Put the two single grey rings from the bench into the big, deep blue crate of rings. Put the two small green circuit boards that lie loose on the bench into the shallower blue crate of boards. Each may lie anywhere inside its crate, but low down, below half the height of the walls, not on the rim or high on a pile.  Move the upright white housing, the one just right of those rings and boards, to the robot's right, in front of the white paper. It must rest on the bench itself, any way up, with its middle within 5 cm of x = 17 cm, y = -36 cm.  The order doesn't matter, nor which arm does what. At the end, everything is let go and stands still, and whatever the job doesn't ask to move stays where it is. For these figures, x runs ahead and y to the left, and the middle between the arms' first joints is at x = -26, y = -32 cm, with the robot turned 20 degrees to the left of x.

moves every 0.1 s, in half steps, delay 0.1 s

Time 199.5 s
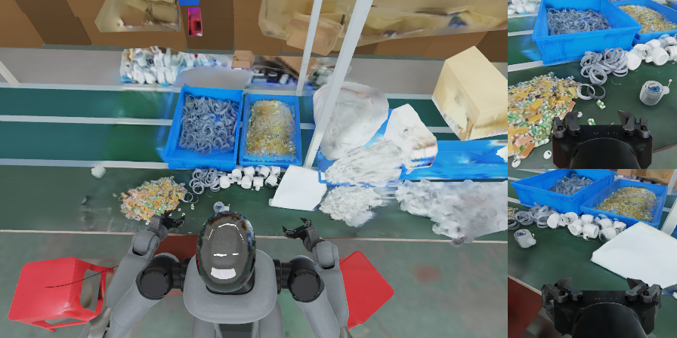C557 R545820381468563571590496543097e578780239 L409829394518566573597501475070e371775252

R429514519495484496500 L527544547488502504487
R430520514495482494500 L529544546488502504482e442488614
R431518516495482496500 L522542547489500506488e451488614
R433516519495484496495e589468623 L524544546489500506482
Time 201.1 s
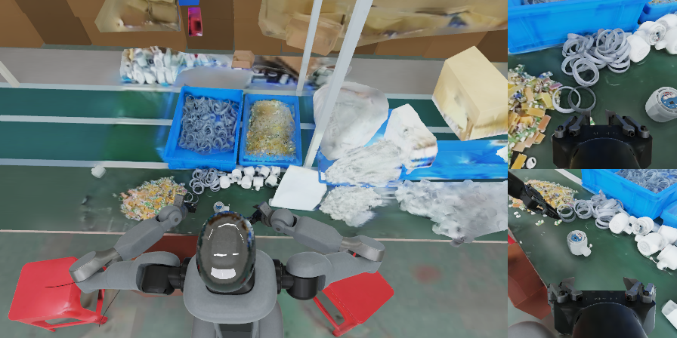C557 R491832396450574545565497576085e610767325 L422848416515578560597501475027e350768304

R436514524495486496500e458478601
R464506521498492496500
R468508517499494498500 Le490476516
R464512512498492496500e472486551 Le490470519
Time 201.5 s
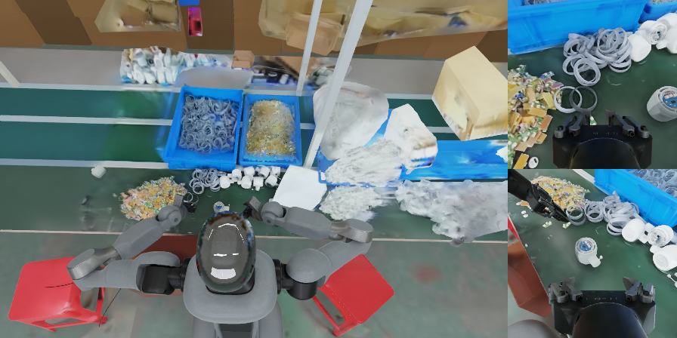C557 R481833400448576539559498581084e604765340 L422848416515579560597501475027e349765305

R459508512499490498500e467478558 L496500502
R480502513
R485506510499496498495
R480506508497496499495e481476537 Le494484510
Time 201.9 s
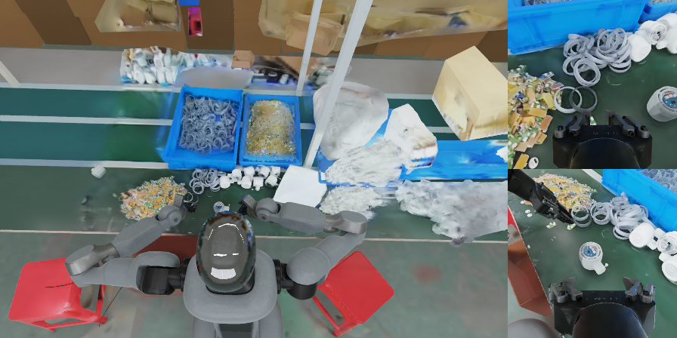C557 R474835401447577536554498584084e599762348 L422848416515578560597501474027e348762308

R478504509e479468542 Le493480513
R488504511501496497500 L496500500
R489504506
R489502506
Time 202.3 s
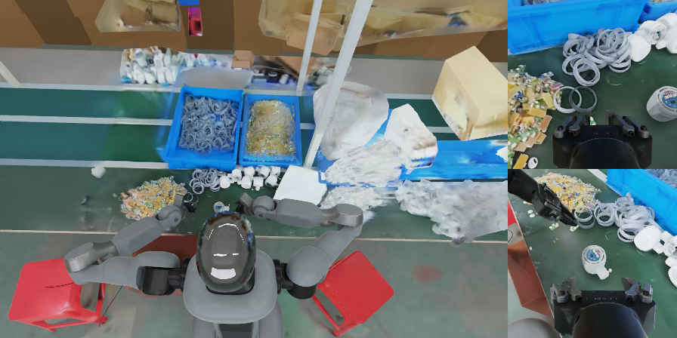C557 R470836402447578533552499585080e595758354 L422848416515579560597501474027e347759310

R489502506499498498500e485464532
R489504506e484452538 Le496484509
R495500512501496497500 Le495482512
R497502504
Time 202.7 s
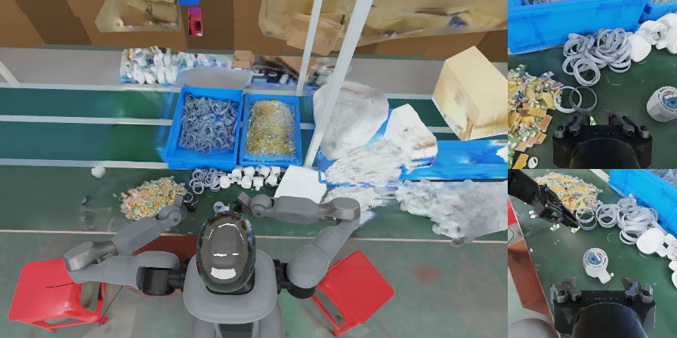C557 R468837403447578532551500586080e593754359 L422848416515579560597501475027e347758310

hold
hold
hold
R486514507
R469528514
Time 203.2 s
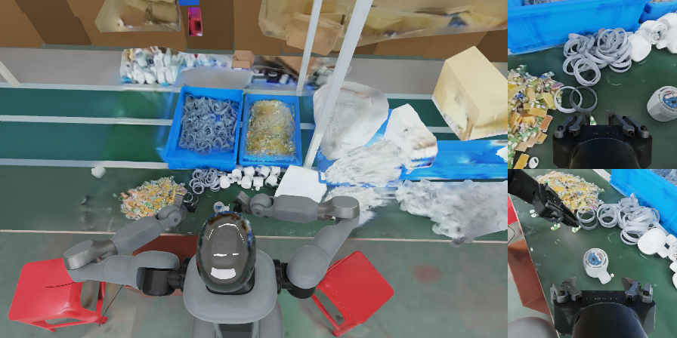C557 R468837403447579531550500586080e592753360 L422848416515579560597501475027e347757311

R459538517 L505512522
R459542517e448496539 L510524545
R466540518e451486539 L515532546
R474536520 L509536538
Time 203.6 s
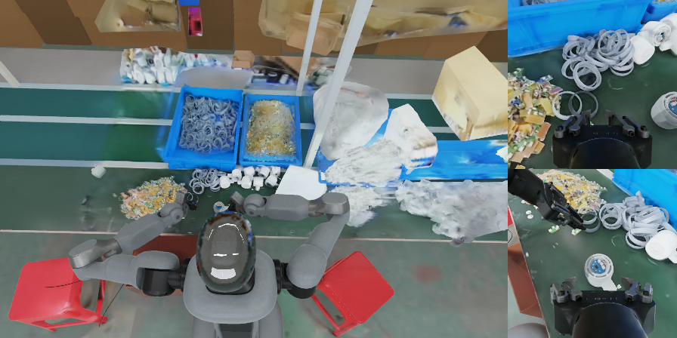C557 R459844406446578531550500586080e583755365 L423850421515578560597502475027e349762314

R480532517 L506536524e514514527
R480530513 L505534513e508504523
R488518506500500500460e478494514 L503520505500500500473
R496508502500502500460e488488511 L505508502500500500473
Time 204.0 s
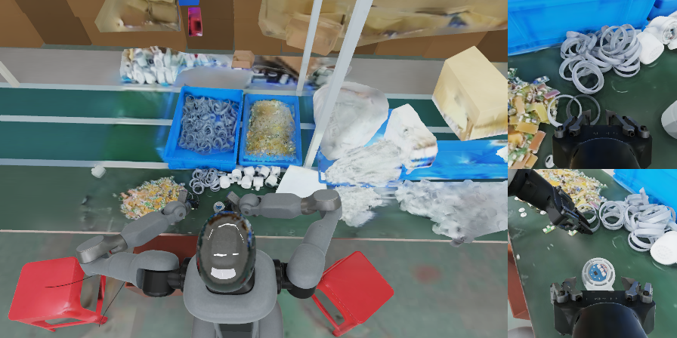C557 R455850409447579531550500586075e577756369 L423857425514579560597502475023e352765318

R501500502502500499460 L505500502502502499482
R500500500500500500460 L504500500
R500500500500500500460 L504500498
R500500500500500500460 L504502498
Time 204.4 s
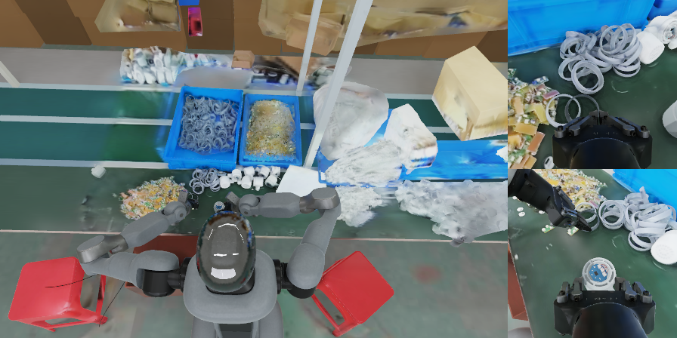C557 R455850410447579532551499586051e576754370 L423857426514578561597502475004e352765318

R501486497 L504480498
R501474497 L504456498
R507462496 L504430507
R514458493e517460502 L506422512
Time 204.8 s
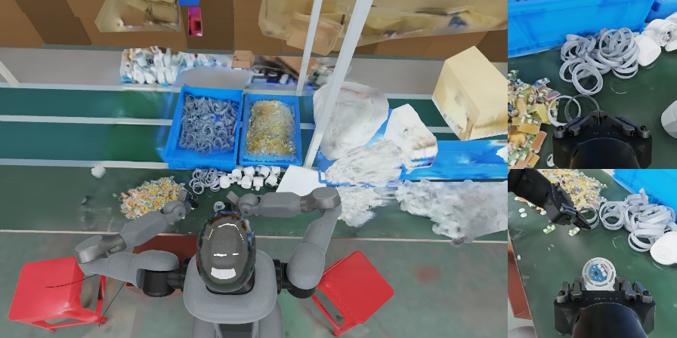C557 R455848409447579532551499586051e576753370 L423852425515579560597502475004e351763318

R511472494e511466503 L507450510
R504488498 L505480506
hold
Le499494507
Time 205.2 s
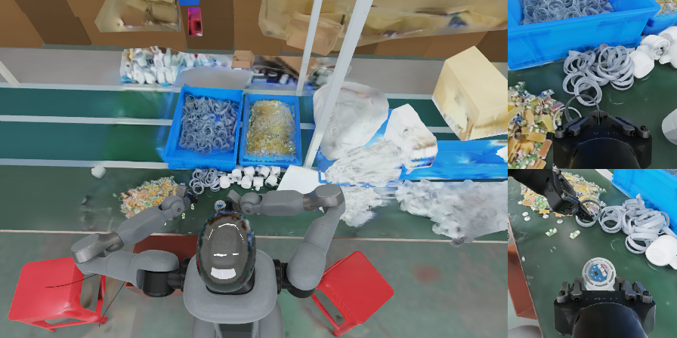C557 R457843408447579532551499586051e578748371 L424844427515578561597502474004e350761318

Le499494507
hold
hold
hold
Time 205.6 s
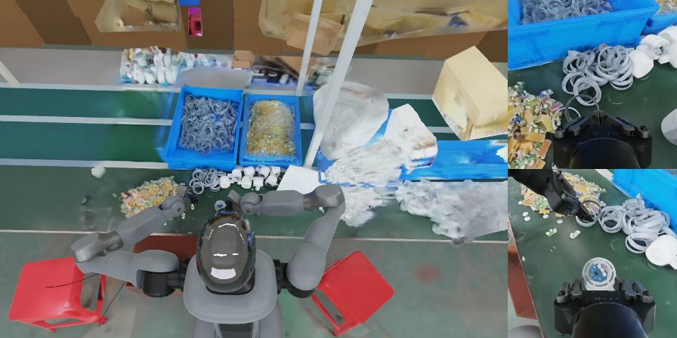C557 R457843408447579532551499586051e578748371 L424844426515578561597501474004e349760319

R519498497 L495486521500496500497
R537498494 L490472541500492500497
R553502490 L489460560500488500497
R557500488 L488458563500488500497
R559500487e543472478 L490458566502490499497e512490545
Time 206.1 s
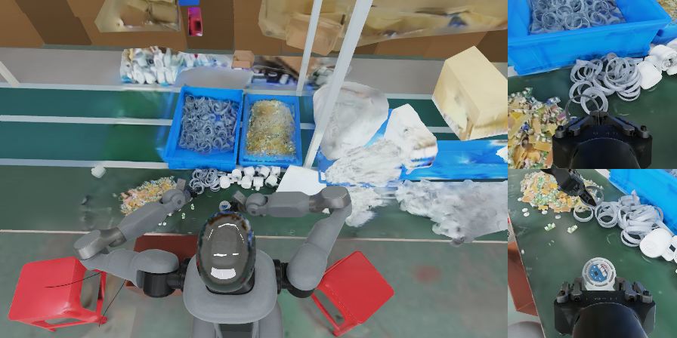C557 R465843407447579532551499586051e585746367 L422839434511579560598502480003e351761323

R557500488e542472476 L489458565502490499497e511482546
R559500487 L485462562501488502497
R559500487 L489462560500488500497
R559500487 L490460562502490499497
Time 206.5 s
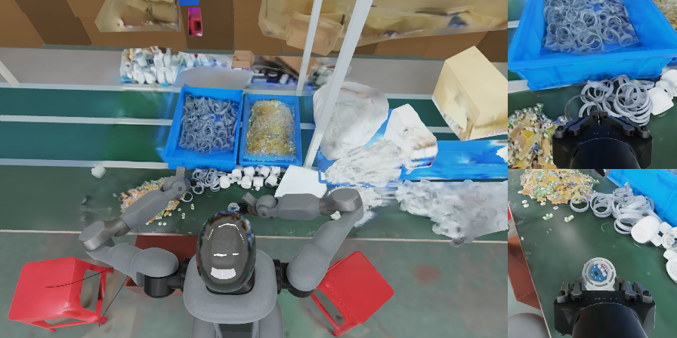C557 R476843405447579532551499586051e593741362 L420831446506579561599502488003e354760332

R557500488 L485458566502488499497e516478548
R557500488 L487464566500488500497e518472552
R558500490 L485468566501488502497
R560500489 L487478566498492501497
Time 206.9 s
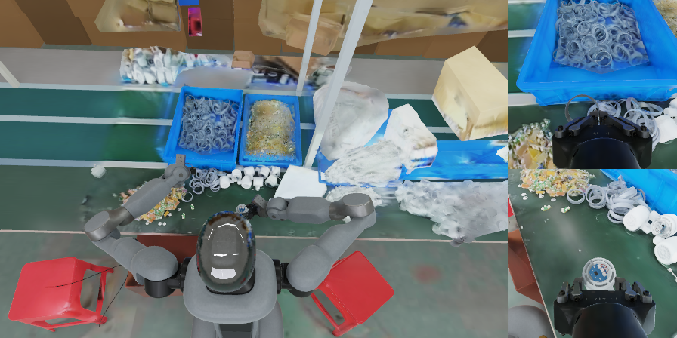C557 R488843403447579532550499586051e601738355 L417823459501578562600502496003e358757341

R560500489 L486482568496496500497
R557500488 L483484575495496498497e523448558
R557500488 L480490574
R559500487e536498447 L480502574494498501497
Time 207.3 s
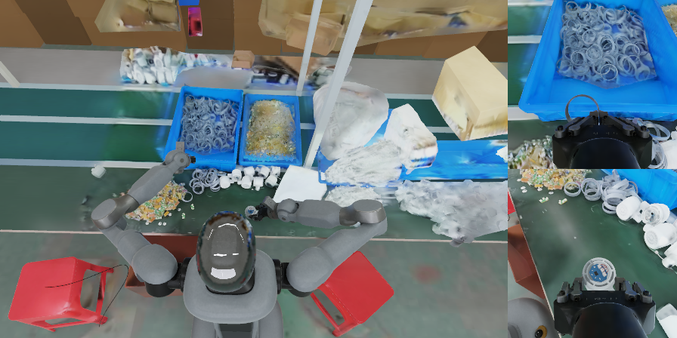C557 R499843400447579532550499586051e609735346 L415819472500580560600501498003e364752351

R560500489e534500444 L483510570492500502497e540436563
R560502489 L480520569495498503497
R557502488 L476532567495496503497
R558502490 L482552552494494501497e557488549
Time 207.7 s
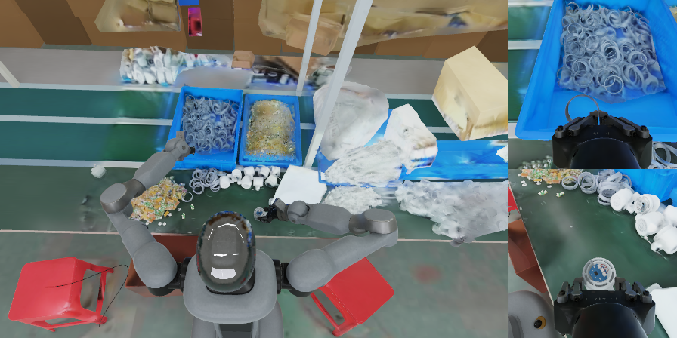C557 R511843398447579532550499586051e615734336 L413822486500582557600501498003e372743363

R558500490 L483552550496492500497
R559502492 L485562540496492500497
R559506492e520502447 L488566533496492500497
R547514496e514508461 L488572529496494502497
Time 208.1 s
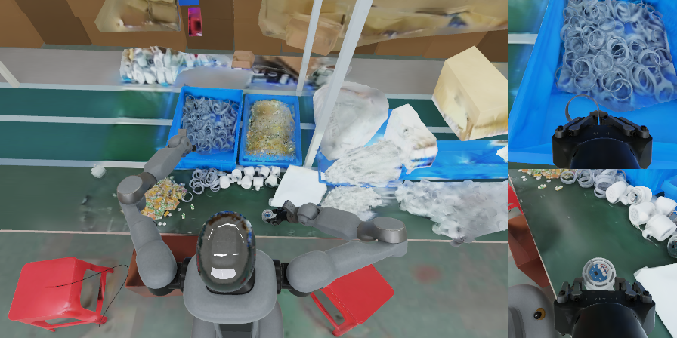C557 R522843396447578532550499587051e619732327 L411832495498584554600501502003e384744371

R534520496 L489570531496494502497e577520534
R519522497 L489566526496494500497e582520532
R514526497 L486556525498494501497
R508528498 L481548519
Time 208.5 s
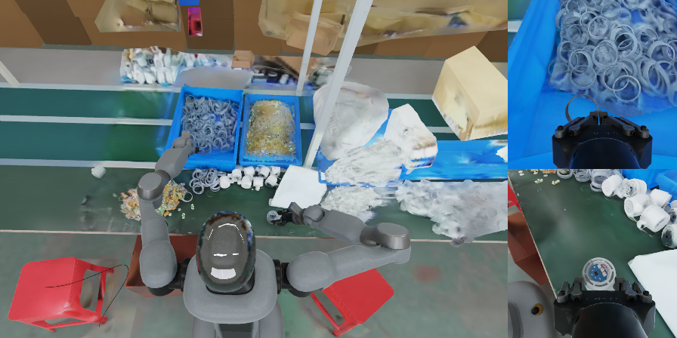C557 R527846395447578532551499586051e621733323 L412845501497585552600501505003e399748377

R504528498 L487546514
R502516499500500500529 L490524507499498503523
R504508498500500500529 L488508502499498503523
R502504499499500498526 L489500501500498500520
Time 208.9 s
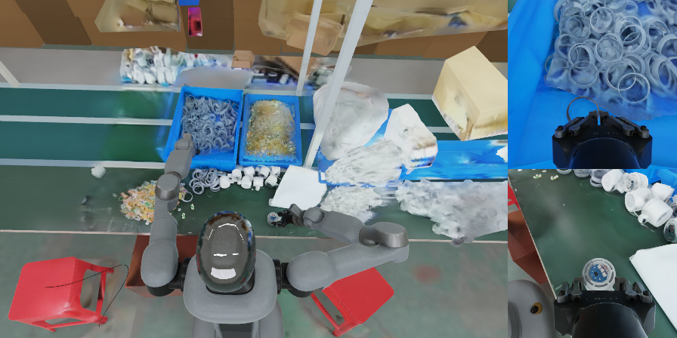C557 R528849395447578532551499586061e620734324 L410852503495585552600502506012e412754379

R504504498499500498509 L502502499500500500507
L510504497
L508502498
hold
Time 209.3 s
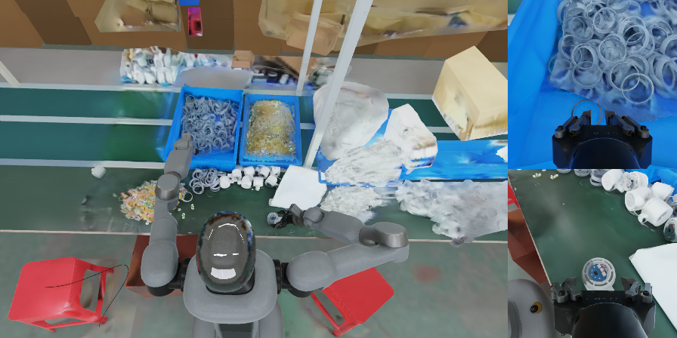C557 R528850395447579532551499586079e620734324 L410852503495585552600502506025e411754379

hold
R500494500 L501480493
R500486500 L502460486
R500476500 L507440478504504498500
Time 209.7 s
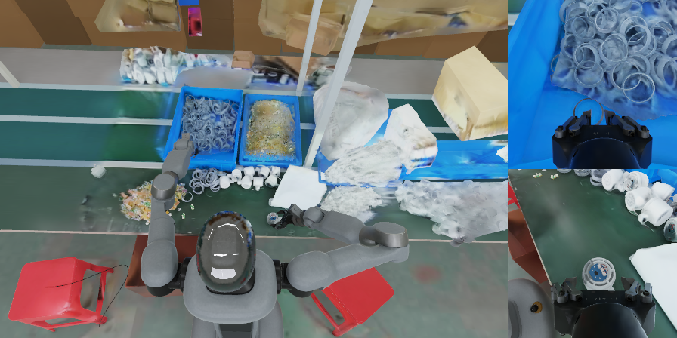C557 R528849395447579532551499586079e620734324 L407850502493585552600503508025e406752378

R499472503 L527436470505508497500
R499478503 L527456474503508496500
R498476501 L526454473504508498500e444460480
R500472500 L518446466506508499500e436452473
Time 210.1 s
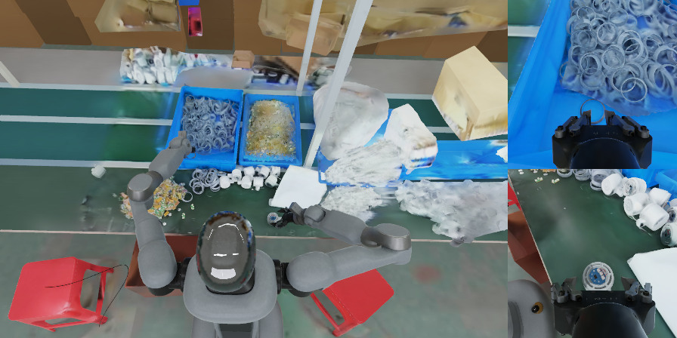C557 R528845395447579532551499586079e621733322 L407839498495584554600502506025e389745374

R499474503 L505452470507506501500
R499476503 L511462469504506500500
R498476501 L518462470504508500500
R498476501 L506458477506506499500
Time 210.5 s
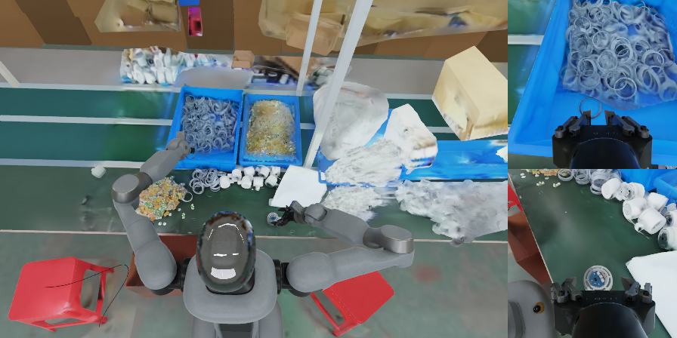C557 R528841395447579532551499586079e622732319 L409830492497582557600502503025e378738369

R498480501e503504485 L506468481e476468485
R500476500e504504482 L510462477504504500500e475462482
R499470498 L506448472507506501500
R499478498 L502470478504504500500
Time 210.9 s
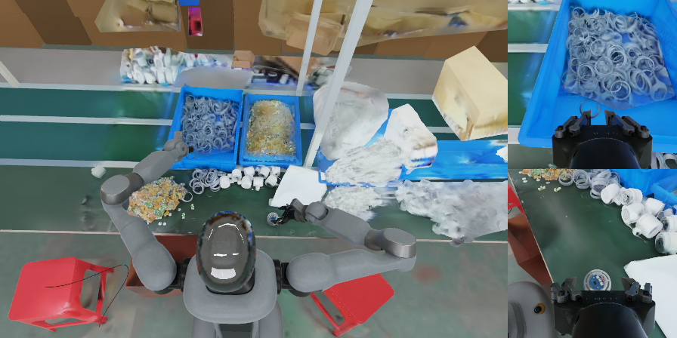C557 R528836395447579532551499586079e623731316 L409820488499579561600501500025e371732364

R497488504 L506492490
R498498501 L509504495
L504502498
hold
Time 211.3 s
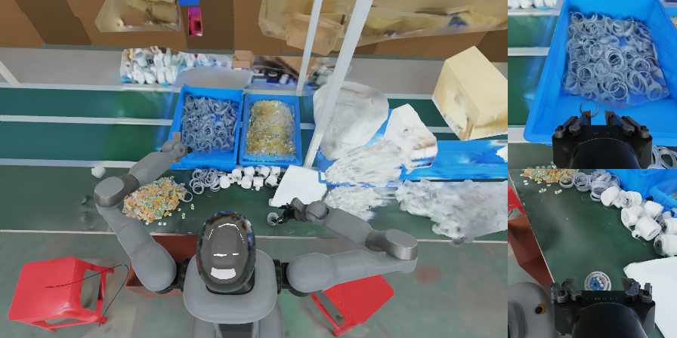C557 R528834395447579532551499586079e623731315 L409818486500578562600501499025e368730361

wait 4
R475500504501504502500
R451500505501506502500
R429500499501506502500
R426500500502506504500
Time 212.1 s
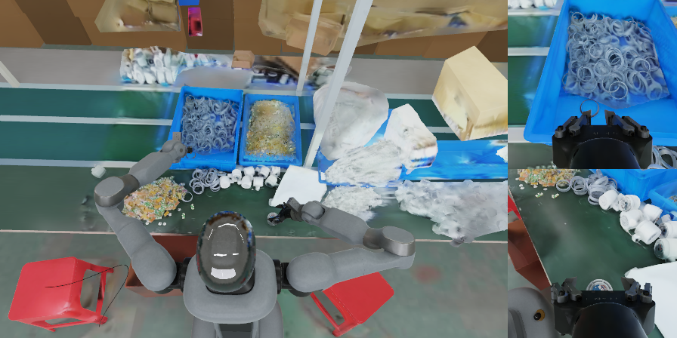C557 R524834396448578534553499585079e622732318 L409818486499578562600501499025e368730361

R422502498502506504500
R426502500502508504500
R422502498502506504500
R423504500502506504500
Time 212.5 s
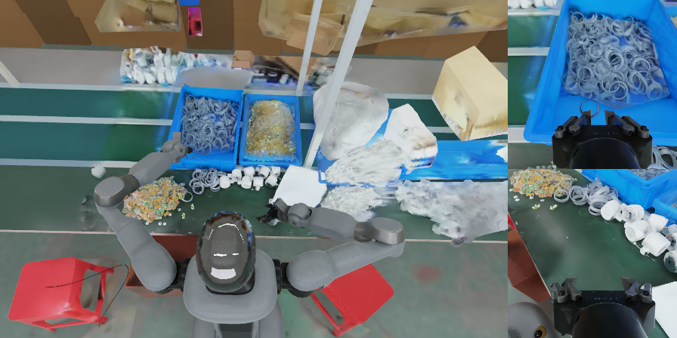C557 R508834398449576540560498580079e617736330 L409818486499578562600501499025e368730361

R423506500502506504500
R426508500501508502500e463546553
R426508500501508502500e459550551
R423508500500506504500
